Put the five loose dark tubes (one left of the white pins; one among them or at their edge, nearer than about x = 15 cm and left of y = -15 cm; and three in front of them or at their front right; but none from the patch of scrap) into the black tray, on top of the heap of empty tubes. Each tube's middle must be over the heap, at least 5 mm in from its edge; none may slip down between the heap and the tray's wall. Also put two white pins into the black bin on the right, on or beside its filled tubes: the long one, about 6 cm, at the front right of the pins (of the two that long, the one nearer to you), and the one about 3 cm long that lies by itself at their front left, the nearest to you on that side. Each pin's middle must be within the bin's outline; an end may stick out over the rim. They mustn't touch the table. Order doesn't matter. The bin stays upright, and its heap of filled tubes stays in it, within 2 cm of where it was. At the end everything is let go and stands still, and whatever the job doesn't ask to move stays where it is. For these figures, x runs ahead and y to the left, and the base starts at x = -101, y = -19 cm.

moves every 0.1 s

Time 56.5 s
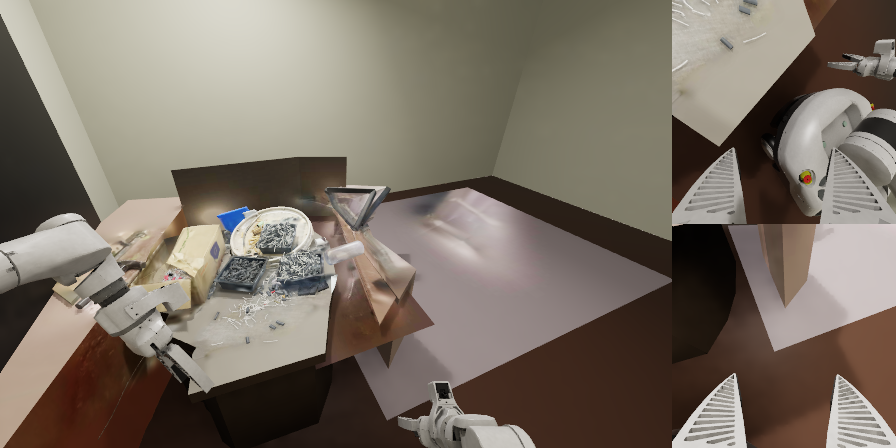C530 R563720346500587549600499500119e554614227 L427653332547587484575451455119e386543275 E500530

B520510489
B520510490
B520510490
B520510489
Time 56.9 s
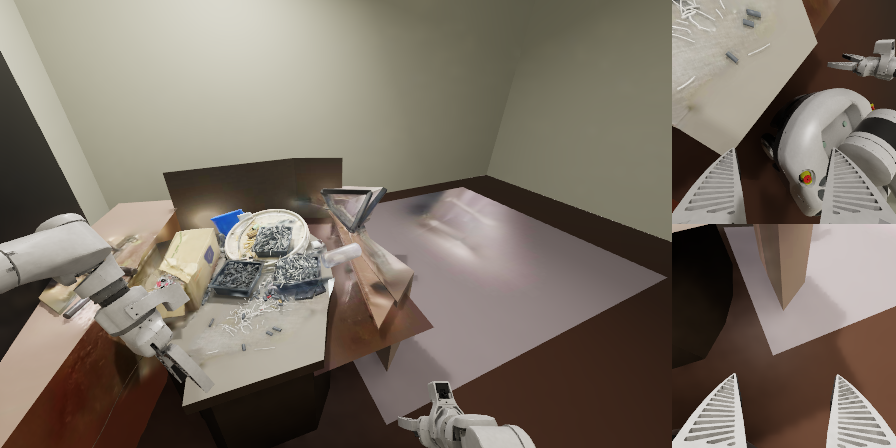C529 R561716352500587549600499500119e552610233 L425649338547587484575451455119e384539281 E500530

B520510489
B520510489
B520510489
B520510489
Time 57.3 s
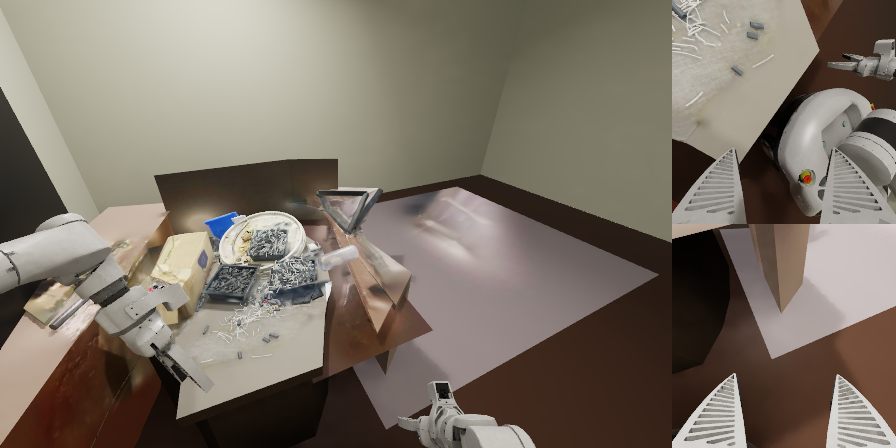C530 R560716349501587549600499499119e549610230 L423649336547587483574451454119e382539280 E500530

B520510489
B520509489
B520509490
B520509490
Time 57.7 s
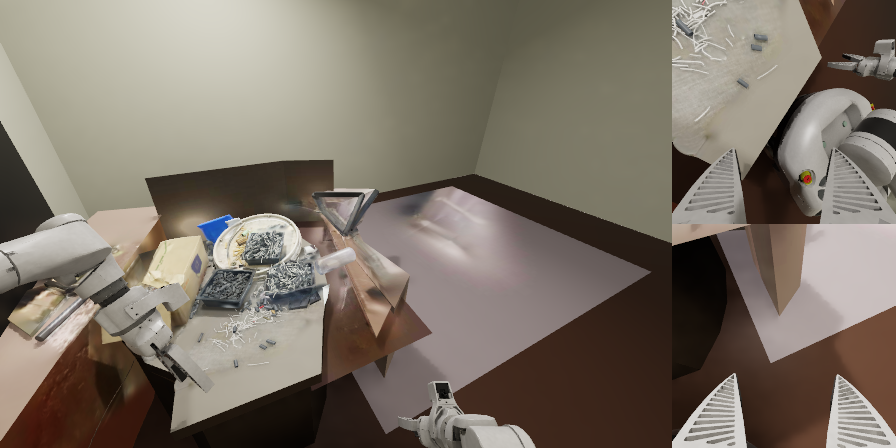C529 R564713354500587549600499501119e555608235 L427646339547587484575451456119e387536281 E500530

B520509490
B520509489
B521508489
B521508489
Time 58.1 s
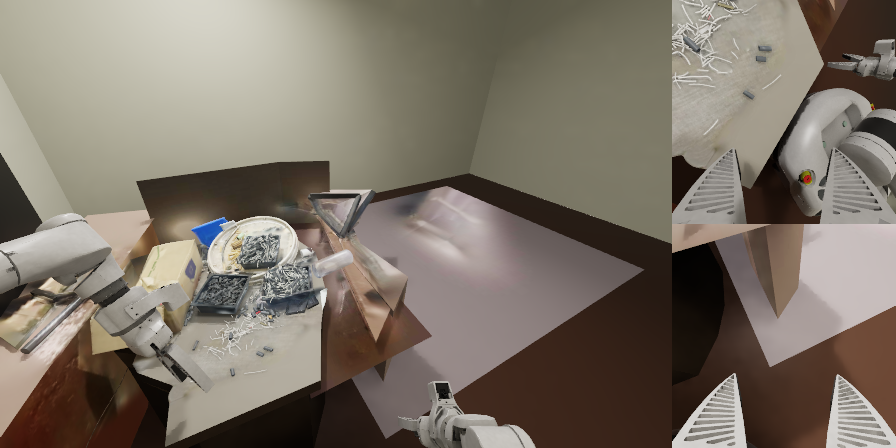C529 R563716351500587549600499500119e554611231 L427649337547587484575451455119e386539280 E500530

B521508489
B521507489
B521507489
B521506489
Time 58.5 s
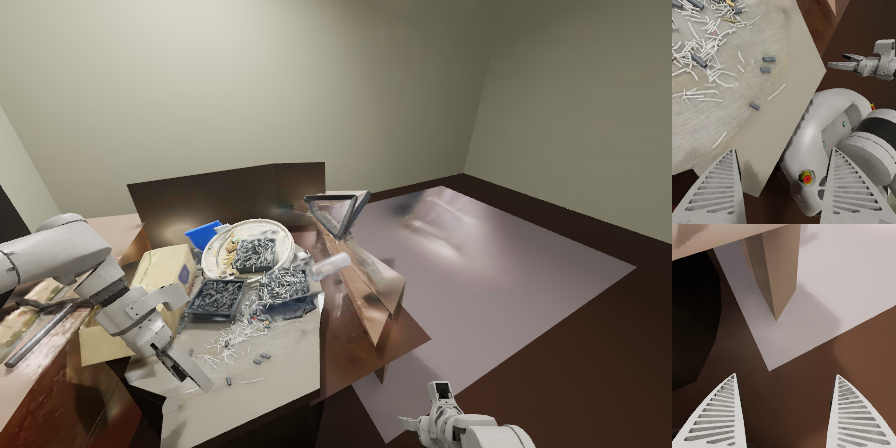C529 R561717346501587549600499499119e550611227 L425650334547587483574451454119e383540277 E500530

B521506489
B522506489
B522507489
B522507489
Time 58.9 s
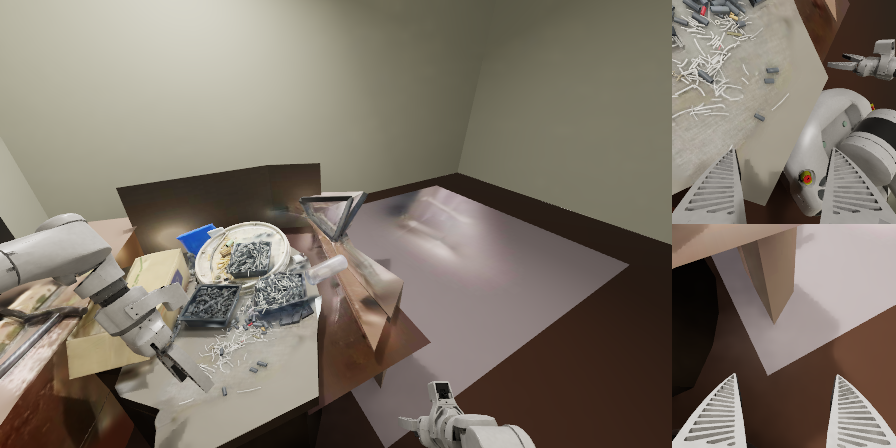C529 R559715350501587549600499499119e549610231 L423648338547587483574451454119e381538281 E500530

B517505492
B512503496
B508501498
hold
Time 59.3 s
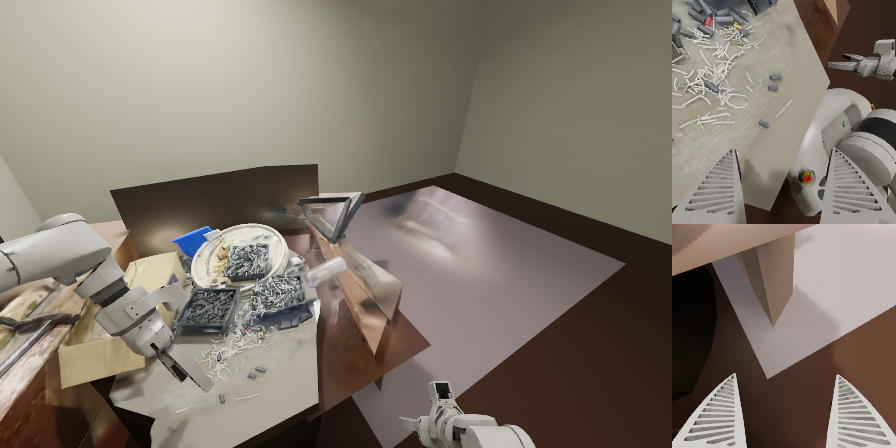C529 R562714351500587549600499500119e553608232 L426647337547587484575451455119e385537280 E500530

hold
hold
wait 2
L501501500e501500501
L505505503501504501500e502501505
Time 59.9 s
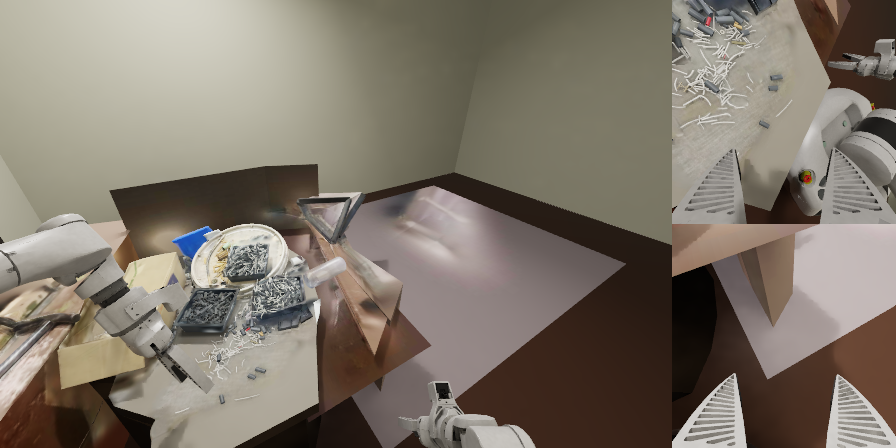C529 R562714351500587549600499500119e553608232 L426647337547587483574451454119e385537281 E500530

L511510507503509502500e505502510
L517514512506513502500e508502515
L522516516508517503500e510500519
L528516520509521503500e514499524
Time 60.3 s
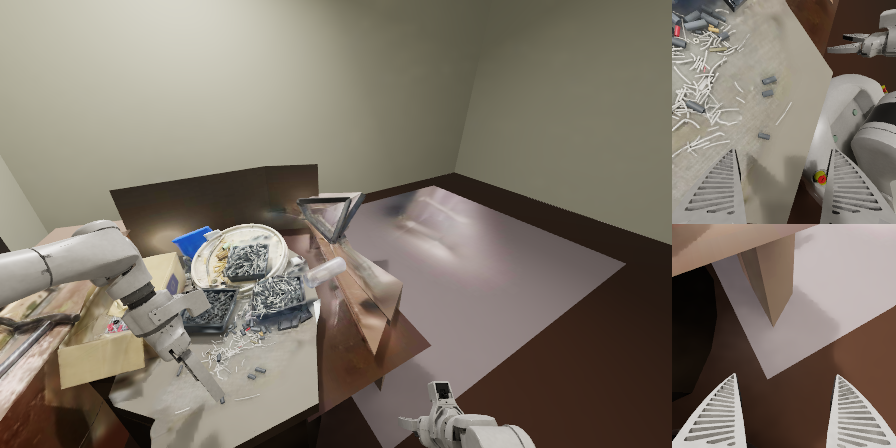C529 R562714351500587549600499500119e553608232 L432655340540590481566457438119e388537287 E500530

L531514525511524503500e517497528
L533513528512527504500e519493530
L534511530513529504500e522490531
L535508531514530504500e524486530
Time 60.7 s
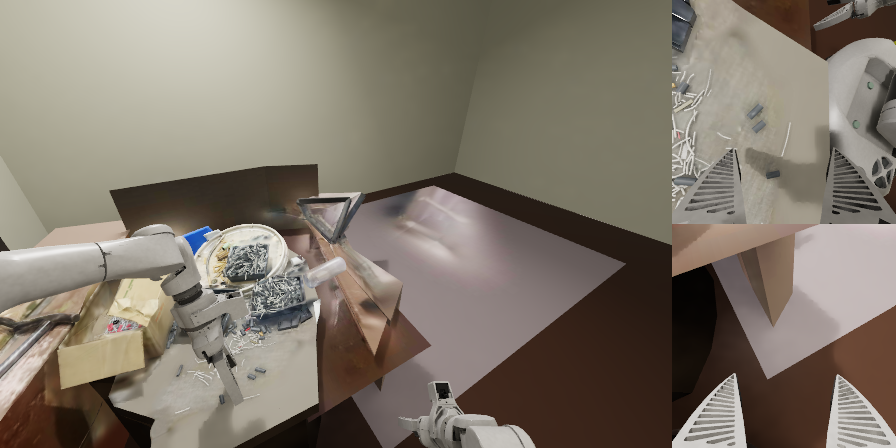C529 R562714351500587549600499500119e553608232 L443663347527594481539471413119e396535298 E500530

L532505530515530504500e525481528
L528502529514530505500e525478525
L523498528514530505500e526476523
L518497523512529505500e525474520
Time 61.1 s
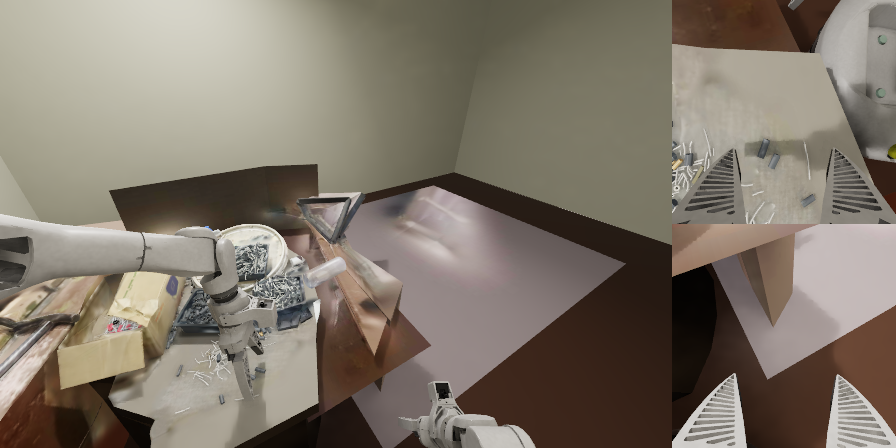C529 R562714351500587549600499500119e553608232 L451667354513599489502489401119e406528308 E500530

L511494521511527505500e524473516
L505493518509524505500e522473513
L500492515507521504500e520474510
L496491513506517504500e517477507
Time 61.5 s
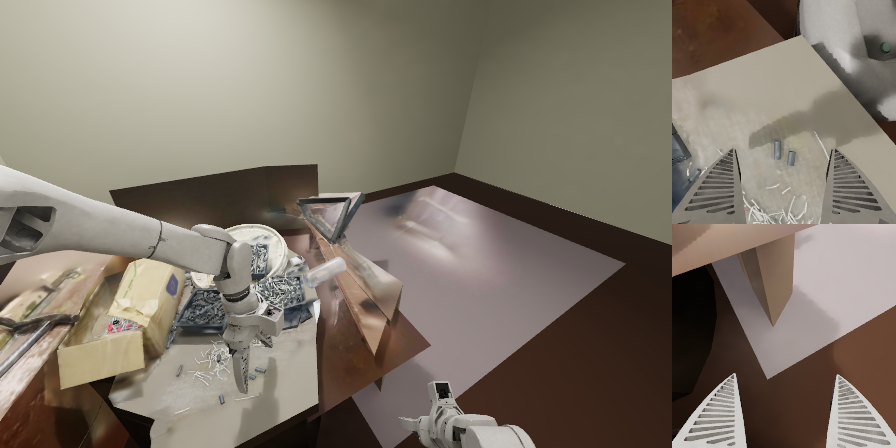C529 R562714351500587549600499500119e553608232 L450666358504600496472497404119e414519313 E500530

L495491511505514503500e513480504
L496493507503511502500e510485503
L498495505502506502500e506491501
L500497504502503501500e503496501
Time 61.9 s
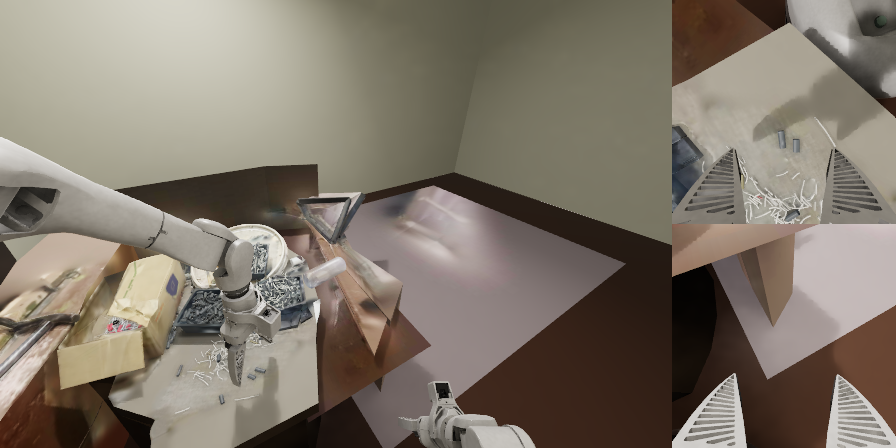C529 R562714351500587549600499500119e553608232 L448664360500600500460500408119e418514314 E500530

hold
hold
hold
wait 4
L502500503500501500500e501500500
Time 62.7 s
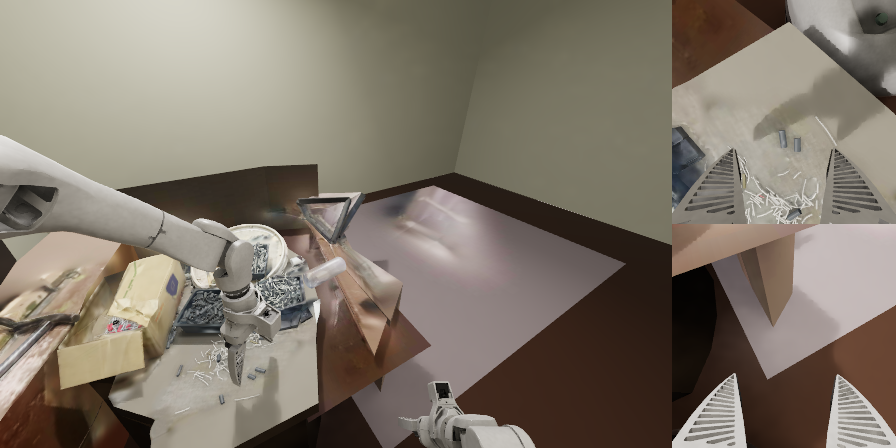C529 R562714351500587549600499500119e553608232 L448664361500600501459501409119e418513314 E500530

L506499511503506499500e502501501
L511498521506512498500e502501501
L517496528508517497500e503501502
L523494532509522497500e505501503
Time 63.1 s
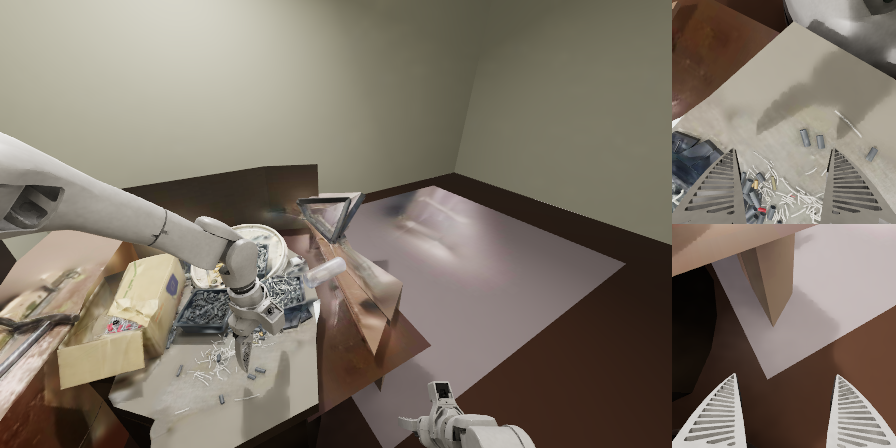C529 R562714351500587549600499500119e553608232 L454663370504599509442510419119e419513314 E500530

L528493529509527497500e506502503
L530494523509531497500e506502503
L528496513507533499500e507502503
L523498503505534501500e508503504
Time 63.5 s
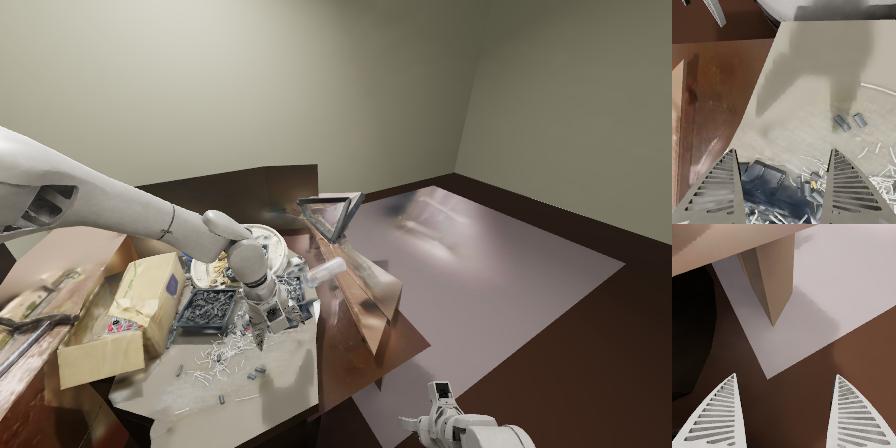C529 R562714351500587549600499500119e553608232 L464660378512598518413519455119e422514316 E500530

L515501493502534502500e508503504
L505505484499532504500e507503503
L494507479497530506500e507503503
L484508476496528507500e507502503
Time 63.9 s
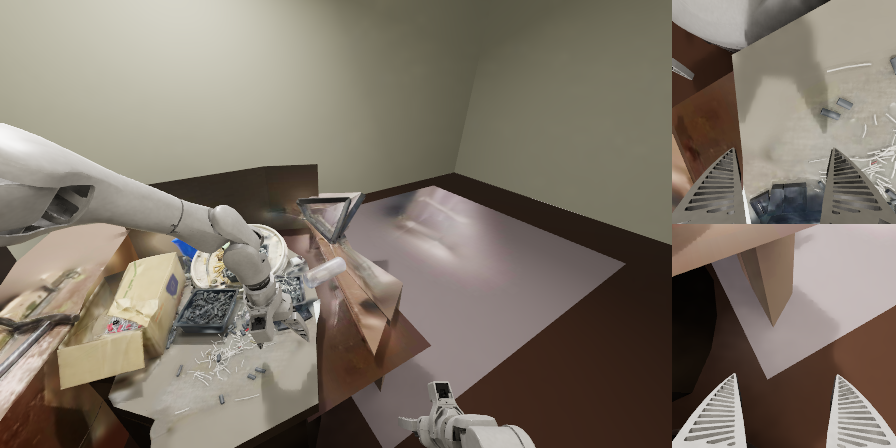C529 R562714351500587549600499500119e553608232 L464662372512599511401513499119e425515317 E500530

L476507476495524508500e506502503
L471505478494520509500e506502502
L473503483495515508500e505502502
L478502487496511506500e503502501
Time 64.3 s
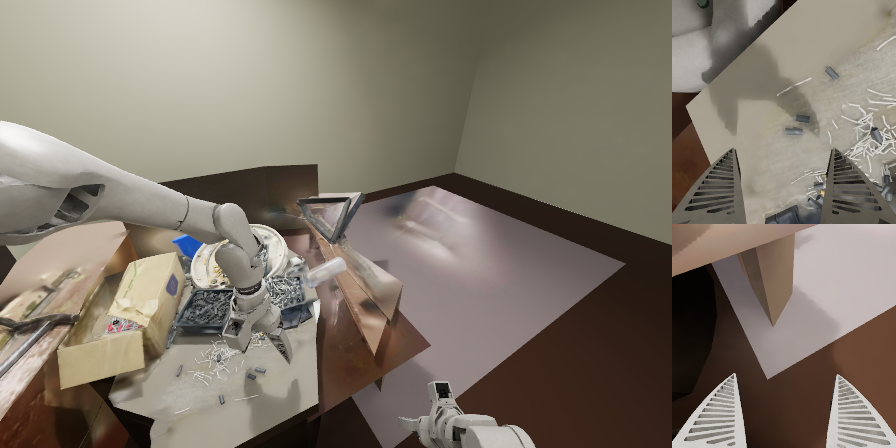C529 R562714351500587549600499500119e553608232 L453664364502600502403502526119e427515318 E500530

L486501493497506504500e502502501
L494500498e501501501
L498501500
hold
